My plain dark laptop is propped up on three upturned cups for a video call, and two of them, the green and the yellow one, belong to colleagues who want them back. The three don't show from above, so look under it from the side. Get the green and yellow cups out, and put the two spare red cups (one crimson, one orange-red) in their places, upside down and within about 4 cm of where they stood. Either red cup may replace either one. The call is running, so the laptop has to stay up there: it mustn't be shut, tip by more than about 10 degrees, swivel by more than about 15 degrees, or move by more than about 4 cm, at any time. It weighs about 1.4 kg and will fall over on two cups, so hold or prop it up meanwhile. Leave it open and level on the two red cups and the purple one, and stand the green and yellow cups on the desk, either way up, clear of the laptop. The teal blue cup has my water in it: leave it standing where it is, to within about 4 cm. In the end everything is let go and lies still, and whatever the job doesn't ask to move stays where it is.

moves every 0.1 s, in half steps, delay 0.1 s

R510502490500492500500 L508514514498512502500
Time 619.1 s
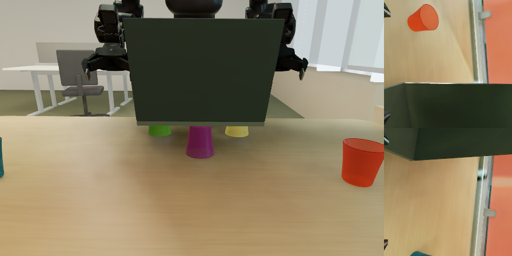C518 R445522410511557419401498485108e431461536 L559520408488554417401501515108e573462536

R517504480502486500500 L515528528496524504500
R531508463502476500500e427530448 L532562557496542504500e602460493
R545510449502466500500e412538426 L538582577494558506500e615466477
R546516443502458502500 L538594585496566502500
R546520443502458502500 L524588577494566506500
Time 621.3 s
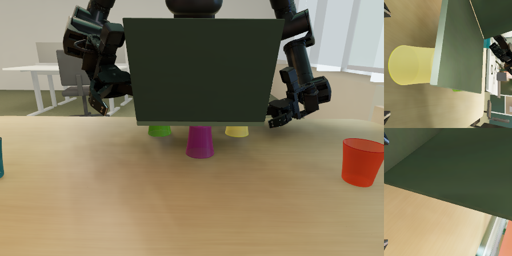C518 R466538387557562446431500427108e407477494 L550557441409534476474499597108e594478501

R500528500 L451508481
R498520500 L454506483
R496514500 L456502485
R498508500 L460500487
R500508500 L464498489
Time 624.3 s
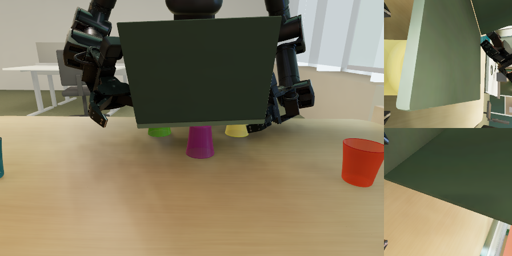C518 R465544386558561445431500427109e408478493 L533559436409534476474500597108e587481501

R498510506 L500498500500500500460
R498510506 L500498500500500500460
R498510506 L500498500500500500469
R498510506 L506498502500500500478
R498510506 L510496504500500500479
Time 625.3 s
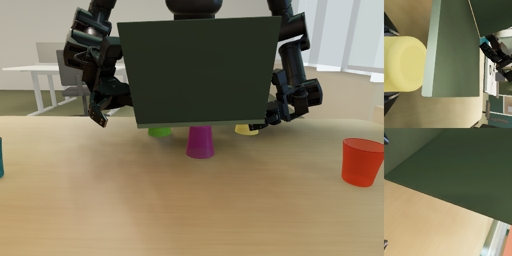C518 R465544386558561445431500427109e408478493 L543558439409533476474500597071e591479501

R498510506 L591478460500484498490
R498510506 L572472422500480498490
R498510506 L551474399500476498490
R498510506 L531476377498472500490
R498510506 L521482373498470500490
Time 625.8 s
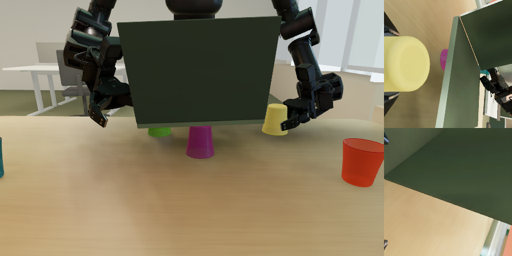C518 R465544386558561445431500427109e408478493 L562553423415535460458499591071e596477498

R498510506 L515492380496474500490
R498510506 L515500388496478500490
R498510506 L514504418498484500490
R498510506 L509502448500490500490
R498510506 L505502478
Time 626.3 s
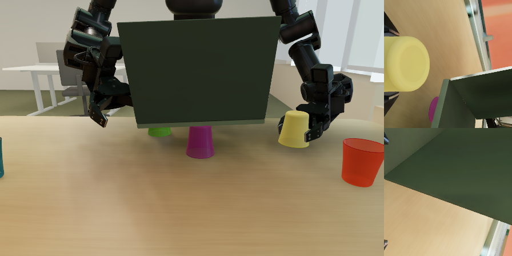C518 R465544386558561445431500427109e408478493 L565553397424534444441500580071e593481489

R498510506 L502498492
R498510506
R498510506
R498510506
R498510506
R498510506
R498510506
R498510506 L500506500
R498510506 L500512500
R498510506 L500522500
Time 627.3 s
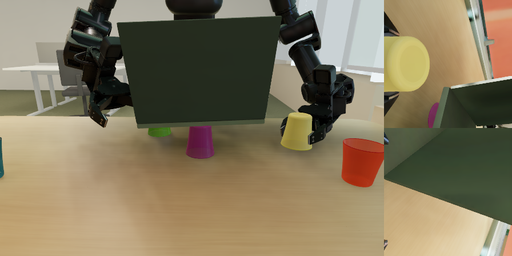C518 R465544386558561445431500427109e408478493 L566554395426535443439500579071e593482487

R498510506 L498530502
R498510506 L498524500
R498510506 L498516500
R498510506 L498506500
R498510506 L496504502
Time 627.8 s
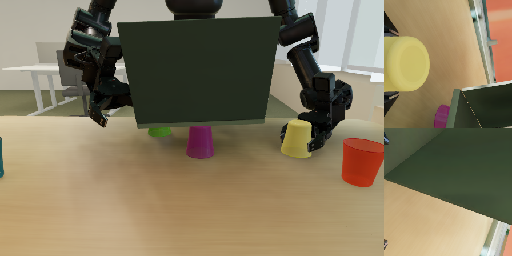C518 R465544386558561445431500427109e408478493 L566558395426535443439500579071e590484482

R498510506 L496502502
R498510506 L498502502
R498510506
R498510506 L496500502
R498510506 L498500502
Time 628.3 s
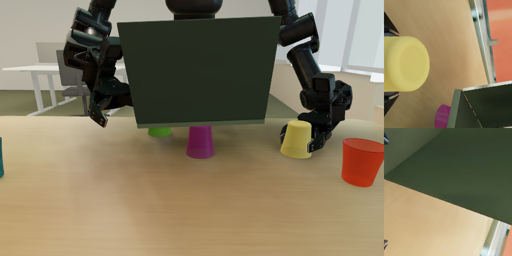C518 R465544386558561445431500427109e408478493 L566559395426535443439500579071e590484482

R498510506
R498510506
R498510506
R498510506
R498510506 L500500502500500502538
R498510506 L500500502500500502538
R498510506 L510488506498500500531
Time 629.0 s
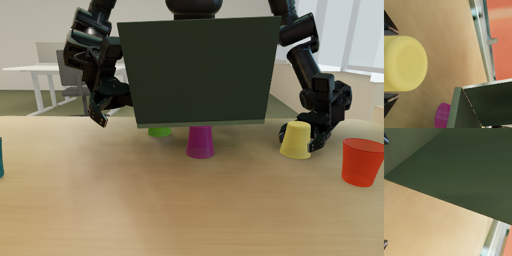C518 R465544386558561445431500427109e408478493 L566559396425534443440500580086e591483483

R498510506 L520476511498500500512
R498510506 L545456529
R498510506 L557440538
R498510506 L549452525487514476500
R498510506 L530470503477528455500
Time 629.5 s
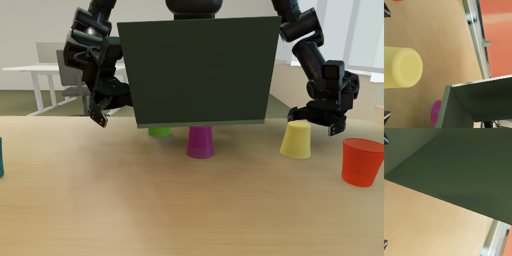C518 R465544386558561445431500427109e408478493 L574550401425535444441503581108e597479491

R498510506 L520476481471532447500
R498510506 L515480474468534445500
R498510506 L513482468468534445500
R498510506 L513482460468532445500
R498510506 L511482462469532447500
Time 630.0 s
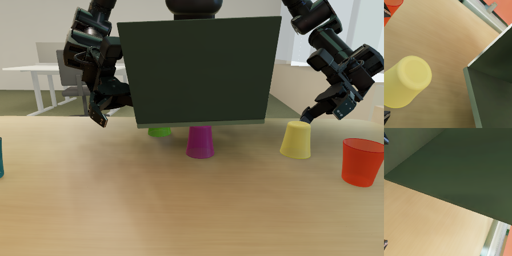C518 R465544386558561445431500427109e408478493 L579546396434559454480546587108e608471490

R498510506 L509484466468534445500
R498510506 L509484466468534445500
R498510506 L507482468469534447500
R498510506 L507486470469534447500
R498510506 L505486470468532445500
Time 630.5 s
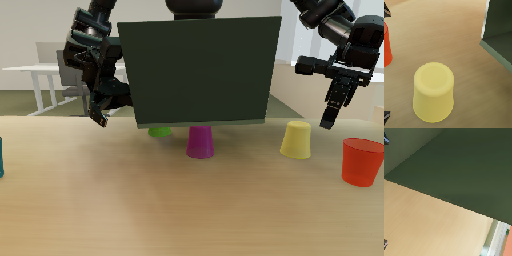C518 R465544386558561445431500427109e408478493 L582544388455575452536565567108e613466488

R498510506 L503488472470532445500
R498510506 L501488474471534447500
R498510506 L505490472471534447500
R498510506 L503490472471534447500
R498510506 L505490472471534447500
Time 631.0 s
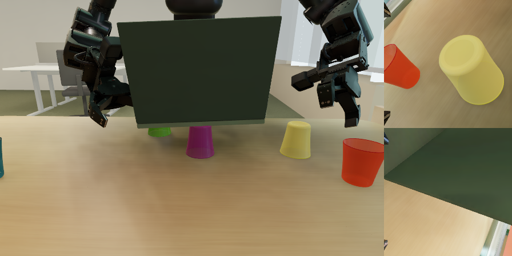C518 R465544386558561445431500427109e408478493 L585542380480577440582547532108e616463487

R498510506 L507490470470534445500
R498510506 L507494474475532449500
R498510506 L505496478477530455500
R498510506 L506496484483520468500
R498510506 L502500492489512480500
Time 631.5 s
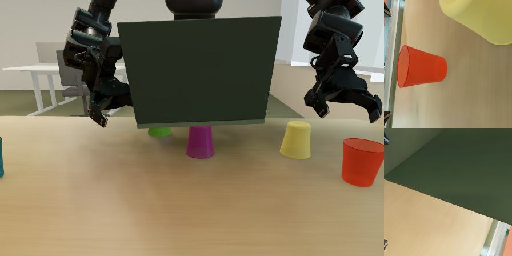C518 R465544386558561445431500427109e408478493 L588539373494566425600507499108e618461484

R498510506 L504500494496506490500
R498510506 L504502498
R498510506 L504500498
R498510506
R498510506
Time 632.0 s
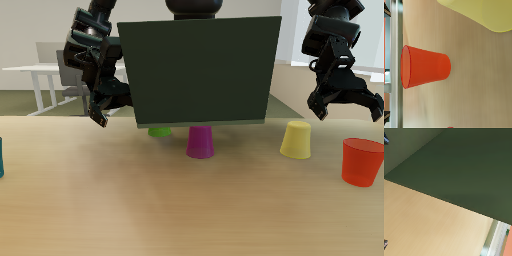C518 R465544386558561445431500427109e408478493 L588539372495564423600500494108e618461483

R498510506
R498510506
R498510506
R498510506
R498510506 L500512490
R498510506 L499524480
R498510506 L497544462
R498510506 L497560446
R498510506 L495554448
R498510506 L497540454
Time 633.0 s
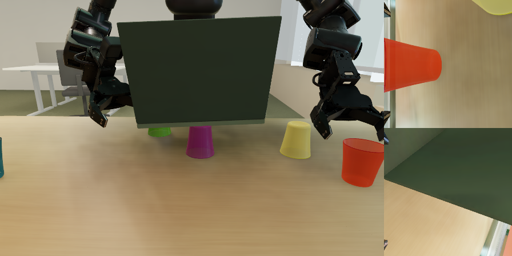C518 R465544386558561445431500427109e408478493 L588549364495565424600500494108e612468477

R498510506 L499524466
R498510506 L497516478
R498510506 L498506490
R498510506 L496502496
R498510506
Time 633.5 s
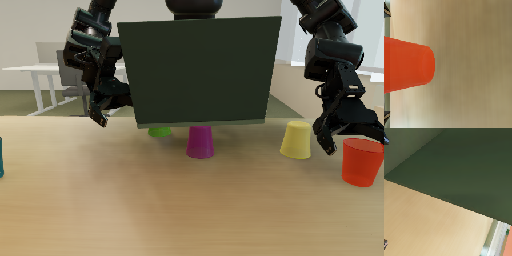C518 R465544386558561445431500427109e408478493 L588555358496565424600500494108e607473472

R498510506
R498510506
R498510506
R498510506
R498510506
R498510506
R498510506 L500500500500498500460
R498510506 L500498500500498500460
R498510506 L502498500500498500460
R498510506 L502498500500500500469
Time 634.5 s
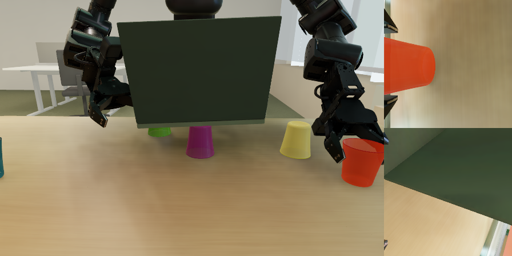C518 R465544386558561445431500427109e408478493 L588555358496564423600500495077e607473472

R498510506 L502488502500500500475
R498510506 L502476502500500500475
R498510506 L511470526512490506475
R498510506 L521472551526482513490
R498510506 L532486581539476519490
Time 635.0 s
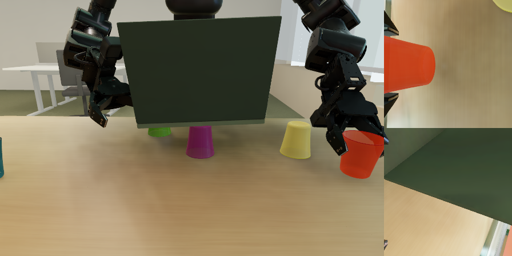C518 R465544386558561445431500427109e408478493 L589551362497570428600505500074e610470473

R498510506 L539502603547470523490
R498510506 L531508609551468525490
R498510506 L523508601551468525490
R498510506 L517508598551468525490
R498510506 L517510602553468525490
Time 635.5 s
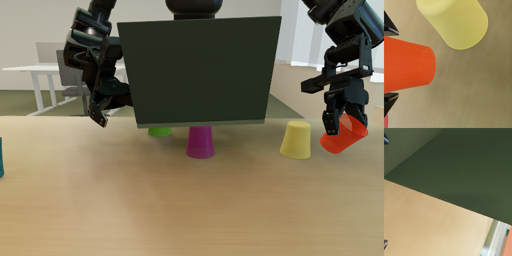C518 R465544386558561445431500427109e408478493 L594552388492593465592520533074e616464478

R498510506 L513510602555466525490
R498510506 L509512600555466525490
R498510506 L501512604553466525490
R498510506 L495514614553466525490
R498510506 L493516612551470523490
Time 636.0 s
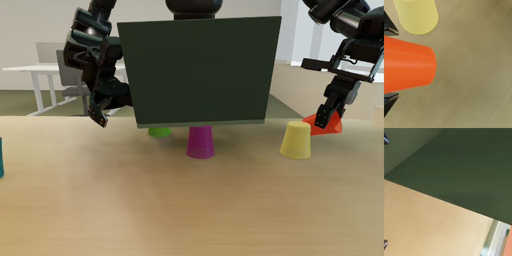C518 R465544386558561445431500427109e408478493 L594553415472596507571516569074e617463479

R498510506 L493516604549472521490
R498510506 L494510572534480515490
R498510506 L497510548522488507490
R498510506 L499504522510494504490
R498510506 L500504510
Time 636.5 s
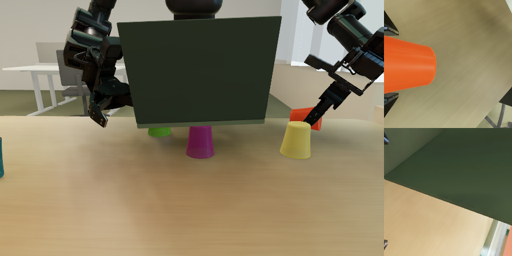C518 R465544386558561445431500427109e408478493 L592555433456585528556501583074e616464481

R498510506 L500502504
R498510506
R498510506
R498510506
R498510506
R498510506
R498510506 L500506502
R498510506 L500512502
R498510506 L500520498
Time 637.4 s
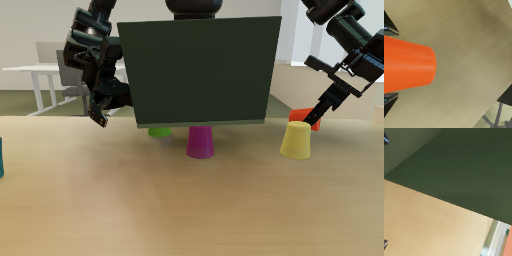C518 R465544386558561445431500427109e408478493 L592556435455584529555500583074e616464481

R498510506 L500524496
R498510506 L500520496
R498510506 L500512496
R498510506 L500506496
R498510506 L500502496
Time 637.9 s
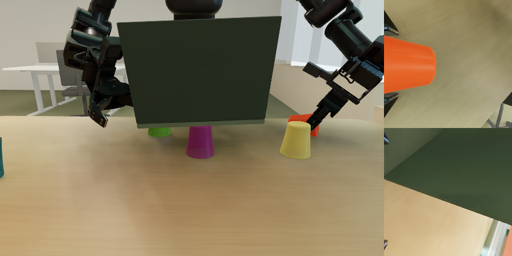C518 R465544386558561445431500427109e408478493 L592561435455584529555500583074e614467478

R498510506 L500500496
R498510506 L500498496
R498510506
R498510506
R498510506
R498510506
R498510506 L500500498500500500520
R498510506 L502500498502500500520
R498510506 L502500498496500492517
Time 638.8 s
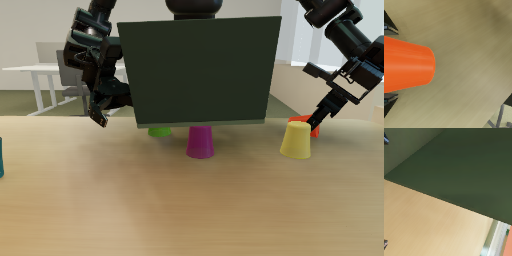C518 R465544386558561445431500427109e408478493 L592561435455584529555500583082e614467479

R498510506 L502502500490500486505
R498510506 L502500504481502472500
R498510506 L504502502477502463500
R498510506 L498498504473502461500
R498510506 L500498504473500461500
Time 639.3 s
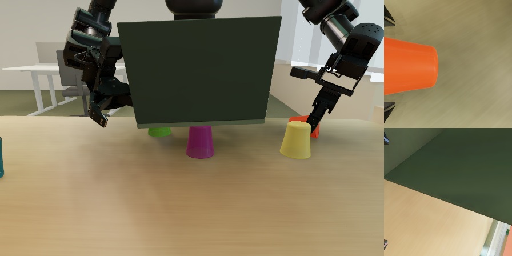C518 R465544386558561445431500427109e408478493 L594562433478596515555500583093e615463491

R498510506 L494498506473500461500
R498510506 L494500504473500461500
R498510506 L492500506473500463500
R498510506 L492502506475500463500
R498510506 L492502508477500465500
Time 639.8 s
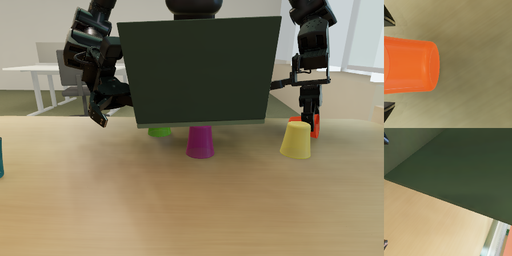C518 R465544386558561445431500427109e408478493 L596562431517598489555500583093e610463507

R498510506 L490504508479500467500
R498510506 L492506508485500478500
R498510506 L490508510494500488500
R498510506 L500504506498500494500
R498510506 L496504508
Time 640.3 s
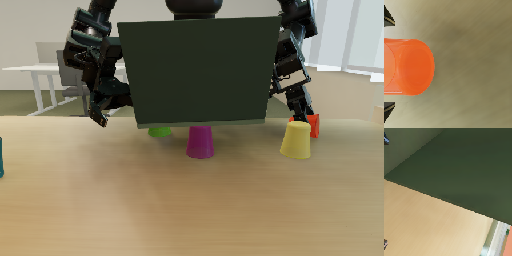C518 R465544386558561445431500427109e408478493 L596562431538589474556500583093e602466514

R498510506 L500502504
R498510506
R498510506
R498510506
R498510506
R498510506
R498510506 L502500500500500500460
R498510506 L502500500500500500460
R498510506 L502500500500500498465
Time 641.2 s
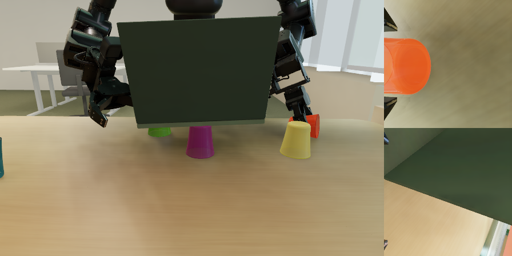C518 R465544386558561445431500427109e408478493 L595562432538589474556500583078e601466514

R498510506 L500500502500500500478
R498510506 L500488502500500500478
R498510506 L498476500500500500478
R498510506 L482468504503492520490
R498510506 L466468509507486542490
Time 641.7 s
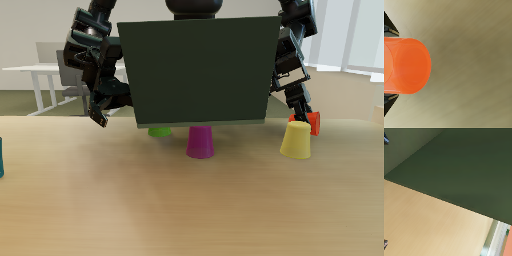C518 R465544386558561445431500427109e408478493 L594559433536590476554501584072e603465514

R498510506 L458476509509482554490
R498510506 L454488509510480560490
R498510506 L456494509512480562490
R498510506 L460496511514478562490
R498510506 L462498511512478562490
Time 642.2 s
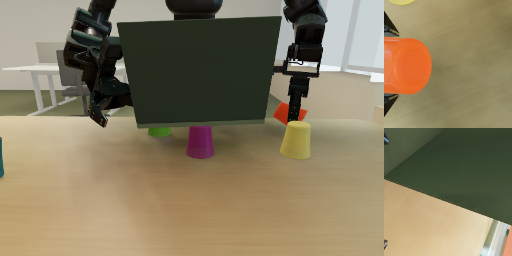C518 R465544386558561445431500427109e408478493 L580556437485598489533515593072e607460515

R498510506 L464498509512478562490
R498510506 L466500507514478562490
R498510506 L466502505514478562490
R498510506 L460504507514478562490
R498510506 L458504507514478562490
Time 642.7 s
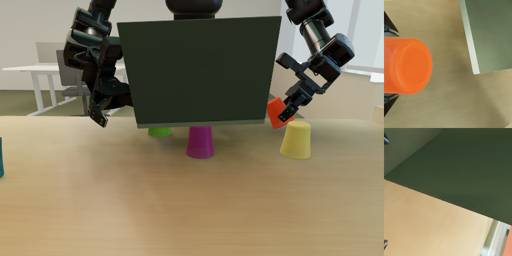C518 R465544386558561445431500427109e408478493 L568554440433573491503514599072e608463509

R498510506 L458504505514480560490
R498510506 L460506503514480556490
R498510506 L472506499509486538490
R498510506 L480508499505492522490
R498510506 L492502494500496510490
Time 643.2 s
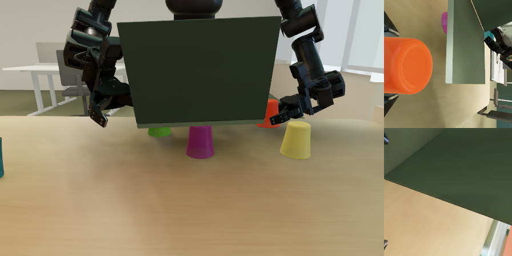C518 R465544386558561445431500427109e408478493 L559554441409537484483501599072e600475499

R498510506 L494502498
R498510506
R498510506
R498510506
R498510506
R498510506
R498510506
R498510506 L494506498
R498510506 L488512498
R496510506 L474520495
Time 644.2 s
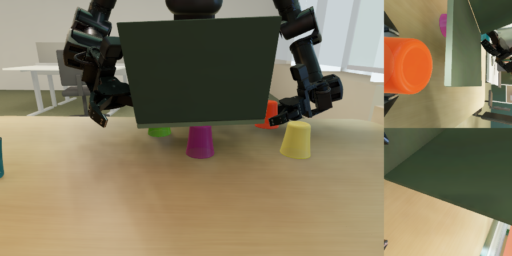C518 R465544386558561445431500427109e408478493 L558555441408535483482500598072e597477497

R498510506 L464526493502500502490
R498510506 L452518489
R496510506 L446510489
R498510506 L442502490
R498510506 L440500494
